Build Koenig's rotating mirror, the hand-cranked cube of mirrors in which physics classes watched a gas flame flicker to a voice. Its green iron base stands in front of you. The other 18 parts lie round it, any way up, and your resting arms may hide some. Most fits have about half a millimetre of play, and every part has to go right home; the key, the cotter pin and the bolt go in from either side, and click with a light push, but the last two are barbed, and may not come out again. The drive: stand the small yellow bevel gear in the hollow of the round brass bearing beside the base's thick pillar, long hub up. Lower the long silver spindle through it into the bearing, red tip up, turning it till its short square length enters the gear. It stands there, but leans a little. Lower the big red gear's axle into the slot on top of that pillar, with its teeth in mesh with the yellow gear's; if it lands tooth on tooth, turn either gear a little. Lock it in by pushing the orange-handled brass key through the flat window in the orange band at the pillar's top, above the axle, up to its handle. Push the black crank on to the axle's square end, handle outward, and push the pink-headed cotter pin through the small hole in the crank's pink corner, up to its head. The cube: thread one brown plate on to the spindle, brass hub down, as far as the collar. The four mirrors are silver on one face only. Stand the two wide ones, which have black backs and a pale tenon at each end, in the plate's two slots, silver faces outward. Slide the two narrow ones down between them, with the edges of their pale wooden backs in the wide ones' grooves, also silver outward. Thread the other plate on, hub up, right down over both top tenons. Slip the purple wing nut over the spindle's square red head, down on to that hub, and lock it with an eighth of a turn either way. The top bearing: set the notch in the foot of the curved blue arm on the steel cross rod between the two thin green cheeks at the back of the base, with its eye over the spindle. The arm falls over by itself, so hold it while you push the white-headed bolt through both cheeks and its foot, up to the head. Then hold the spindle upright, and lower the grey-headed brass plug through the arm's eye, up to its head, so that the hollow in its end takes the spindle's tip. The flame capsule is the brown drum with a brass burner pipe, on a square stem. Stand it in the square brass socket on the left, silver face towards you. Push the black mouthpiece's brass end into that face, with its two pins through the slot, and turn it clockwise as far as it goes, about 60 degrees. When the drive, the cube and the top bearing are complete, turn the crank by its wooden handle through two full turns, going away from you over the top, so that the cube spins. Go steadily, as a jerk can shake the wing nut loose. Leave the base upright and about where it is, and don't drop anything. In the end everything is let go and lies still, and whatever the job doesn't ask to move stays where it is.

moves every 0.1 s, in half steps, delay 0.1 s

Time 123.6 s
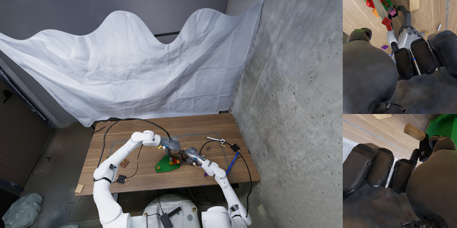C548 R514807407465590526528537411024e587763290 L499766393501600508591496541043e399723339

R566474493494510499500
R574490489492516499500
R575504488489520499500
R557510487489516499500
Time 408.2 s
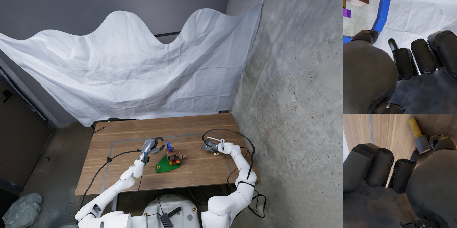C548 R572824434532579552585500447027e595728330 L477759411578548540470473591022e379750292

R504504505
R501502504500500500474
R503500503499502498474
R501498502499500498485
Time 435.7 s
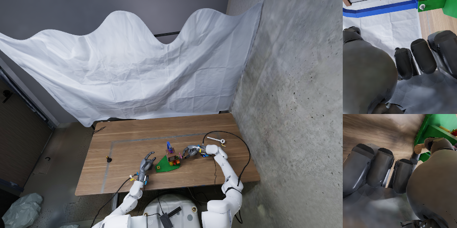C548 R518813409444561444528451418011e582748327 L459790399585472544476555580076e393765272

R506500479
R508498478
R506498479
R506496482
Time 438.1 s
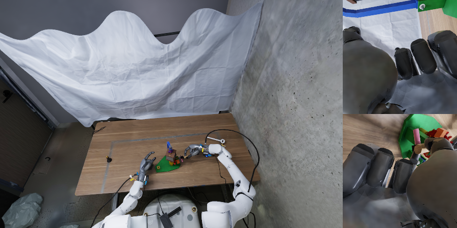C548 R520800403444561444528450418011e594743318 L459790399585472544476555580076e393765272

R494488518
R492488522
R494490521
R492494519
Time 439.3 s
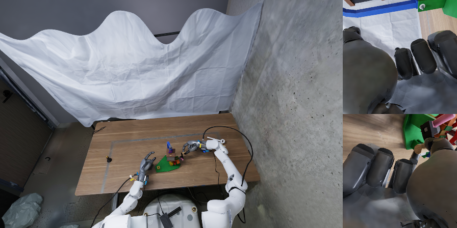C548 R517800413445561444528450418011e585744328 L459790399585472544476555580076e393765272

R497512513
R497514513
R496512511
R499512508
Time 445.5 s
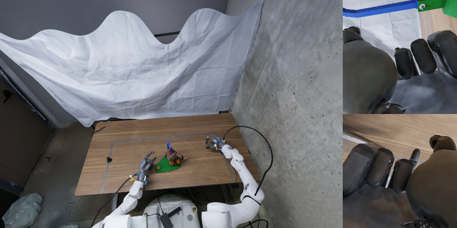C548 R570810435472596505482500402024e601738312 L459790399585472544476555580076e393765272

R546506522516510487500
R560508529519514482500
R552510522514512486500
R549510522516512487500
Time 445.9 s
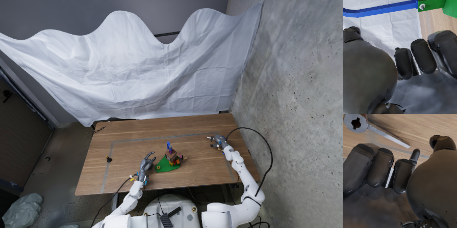C548 R580810441484597519475515404024e601739311 L459790399585472544476555580076e393765272

R553510527517514486500
R548512521514512486500
R538510515511508488500
R533508515511508491500
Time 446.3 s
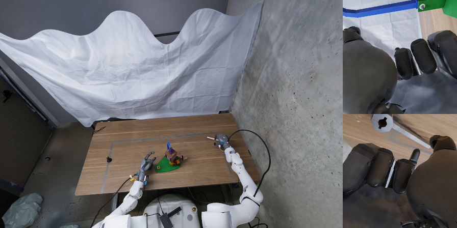C548 R590811445495595531470528409025e600741311 L459790399585472544476555580076e393765272

R530508514509508492500
R523504512508506494500
R520502512506504495500
R516500510505504496500
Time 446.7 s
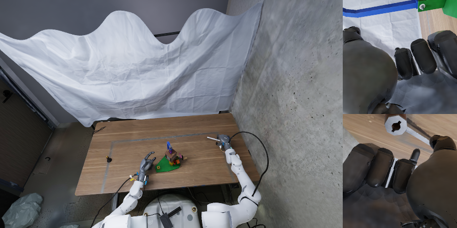C548 R595812448501593536467535412025e599743311 L459790399585472544476555580076e393765272

R512500508505504496500
R512500508505504496500
R515502509505504496500
R515500509505502496500
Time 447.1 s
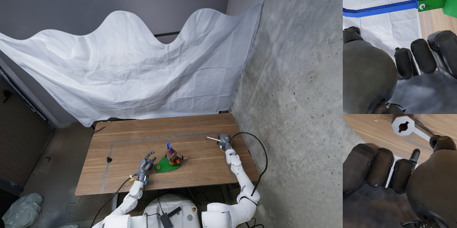C548 R597812449504592539466538414025e598743312 L459790399585472544476555580076e393765272

R508500506
R503500503
hold
hold
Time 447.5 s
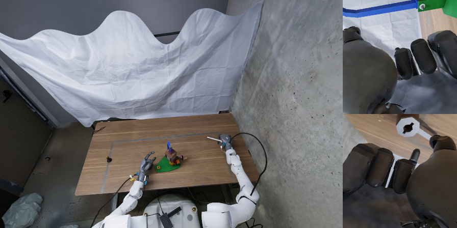C548 R599813450505591541466540415025e597744313 L459790399585472544476555580076e393765272

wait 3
R501504507
R500512510
R500522516
R501526517503500500500
R503520516
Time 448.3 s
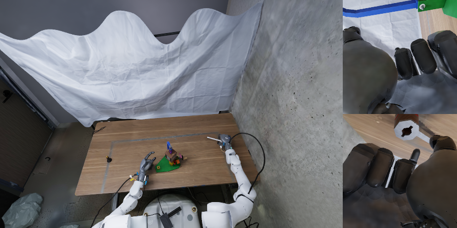C548 R599816452505591541466541415025e594745316 L459790399585472544476555580077e393765272

R503518513
R502514512
R500514510
R501510507
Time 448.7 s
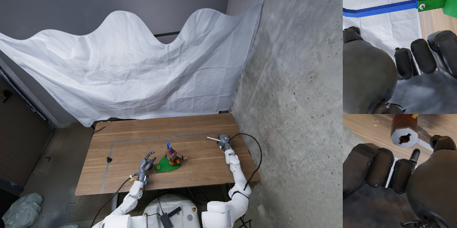C548 R599819454505591542466541415025e589747321 L459790399585472544476555580077e393765272

R501510507500500500491
R501512507500500500491
R501510507
R501506504
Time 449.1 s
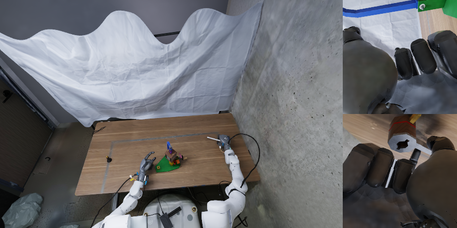C548 R599822455505591542466541415017e585747325 L459790399585472544476555580077e393765272

R501502504
R500502503500500500484
R500500503501500502484
R500500500500500500494
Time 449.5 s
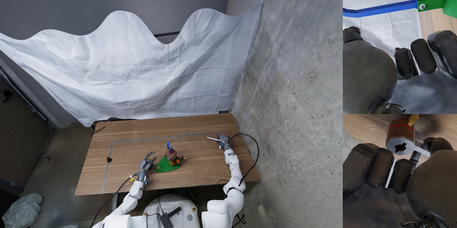C548 R599823456505591542466541415008e583747327 L459790399585472544476555580077e393765272

R501498502500500500494
R500498500500500500494
hold
hold
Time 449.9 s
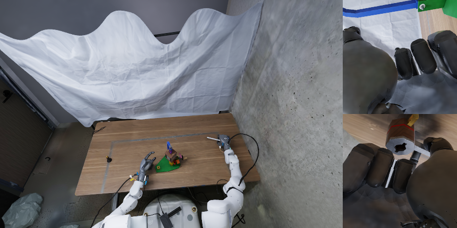C548 R599822456505591542466541415008e583747327 L459790399585472544476555580077e393765272

hold
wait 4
R500494500 L493498498500502503500
R500486500 L485498497499504506500
R497466493502498499494 L464494493499510514500
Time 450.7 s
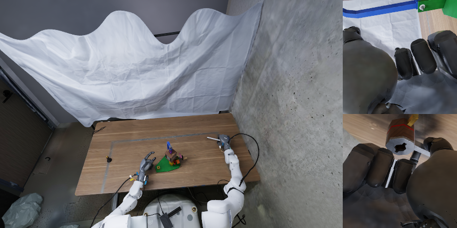C548 R599822456505591542466541415008e585747325 L458790398586473543477554581077e391764272

R492450484502494499494 L450492492498516520500
R479448465502488496494 L445488493499518524500
R471454451499482493494 L451486494500518526500
R470468450499482493494 L462486495499516521500
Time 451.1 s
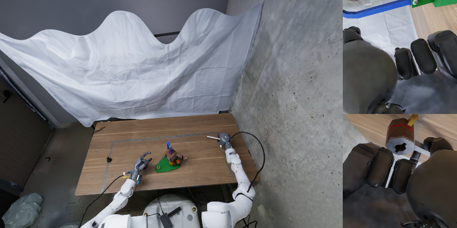C548 R597812452505590543471542414008e595744316 L450789396593486534478553582077e381755272

R468472451501482492494 L465486498501514520500
R463472448501480492494 L469486497501516520500
R457470444502476490494 L468486498499516521500
R459470443502476490494 L470484498499516521500
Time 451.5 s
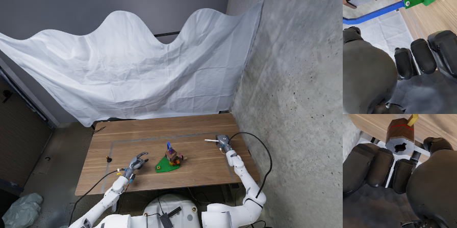C548 R590806442504590544485544412008e604737307 L443787395597499523481551584077e374746274

R456472443502476490494 L473484499500516523500
R455472444502476490494 L474484500500516523500
R453472445502476490494 L479484499500518523500
R453472445504476489494 L482484500499518521500
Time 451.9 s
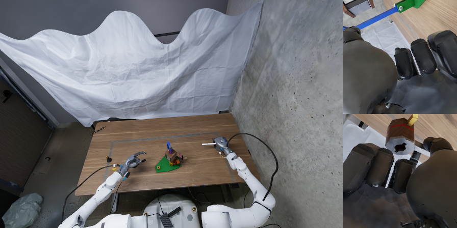C548 R581800432502589546502546411008e609729300 L439786393598514511483549586077e369737276

R454472447504476489494e516460472 L482484500499516521500
R454474447503476487494e513460474 L483484501502516522500
R453474445504476489494 L487484500502518522500e495484507
R453476445504476489494 L487484503499516521500e497490505
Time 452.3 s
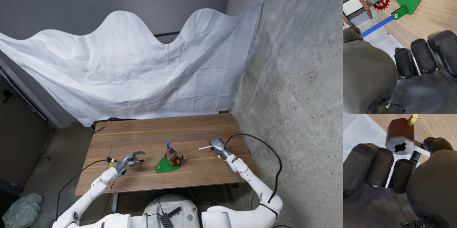C548 R572793422501587550520548415008e613720296 L436784392596528498487547587077e366730278

R451478447503476487494 L488482504499514521500
R452480444504476489494 L493484501499516521500
R453482445504478489494e504500463 L496482501501516520500
R451484447504478489494e503514459 L498480504502516522500e500500513
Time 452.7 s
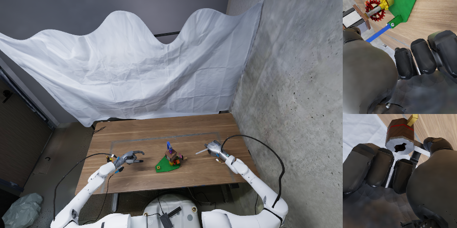C548 R562787412500585553539549422008e614716290 L434782392590542487490547588077e365728280

R450480448505478491494 L501482502500518523500e504508515
R453476455505480491494 L505478506502516519500
R453474458507480489494 L508478506502516519500
R449474456508478488494e498536466 L511480504501518520500
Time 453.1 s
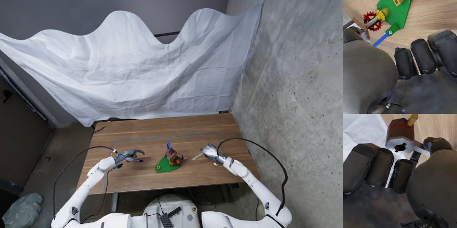C548 R553783403499583556554548431008e614719284 L434780391580555476494546588077e366728283

R452476459508480491494e495542468 L513482503500518518500
R448470468511480491494 L517482505501516520500e508514529
R444466469514478489494 L521482504500518523500e512516534
R448476468510480490494e496518488 L524478504501516517500
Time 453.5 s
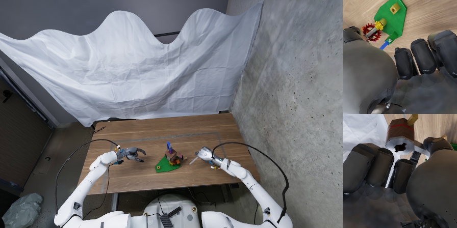C548 R543779395497579561568546443008e614723279 L437779390567566466498547588077e367728289

R448482465510480490494e495524491 L523478507502516519500
R442474470514480489494 L528484503500520523500
R446476472512482490494 L530482502500518518500
R445480473511480488494 L535480505501516517500
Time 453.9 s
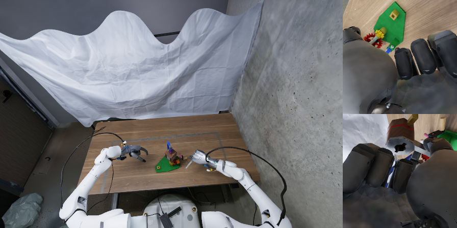C548 R532776388495575566579544457008e613725278 L441776390552574458502548588077e369730297

R440486471514478486494e497512513 L537484504499518521500
R446486474513480487494e493522511 L537484504500516516500
R442484480512482490494 L531486506500510510500
R435482483517480489494 L521492504500508510500
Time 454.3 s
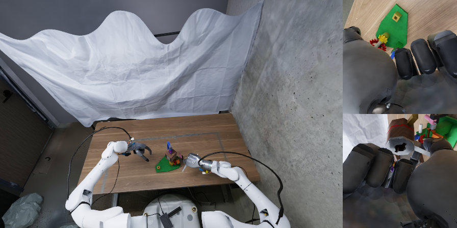C548 R521774382492570571587539471008e613726280 L447774391539579453505549587077e372730306

R444488481514482489494 L518492500501506507500
R443492484514482489494e493516529 L511494501
R436494488517480486494e489524537 L504498502
R438490491516484492494 Le495486504
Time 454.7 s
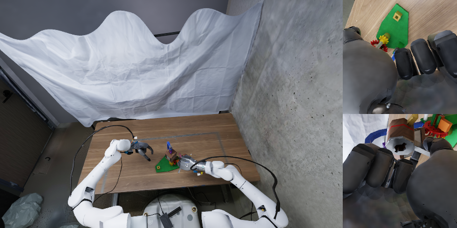C548 R510773379489564576593533486008e613726286 L450773391534581452506549587077e373729309

R438488496518484490494 Le494482502
R431496497521482488494 L496498501
R441496497518484490494e476548540
R437496502516484492494e466564541
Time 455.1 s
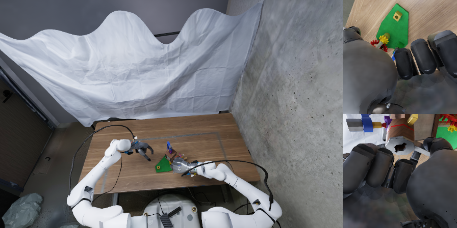C548 R498773377485555582597526501008e610729294 L450774391534581452506549587077e373728309

R427498508519484492494
R431496507519484492494
R432500509519486495494
R429508517522486492494
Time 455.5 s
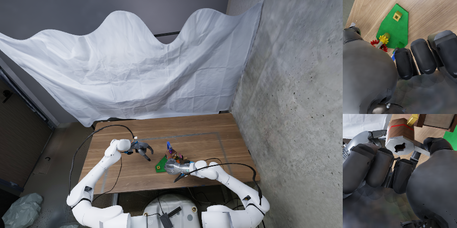C548 R487774379480546587597518513008e603740303 L450773391534581452506549587077e373727309

R428512512518486493494
R431514520516486495494 Le496488501
R432518527519488495494 Le496486501
R435522527518490493494
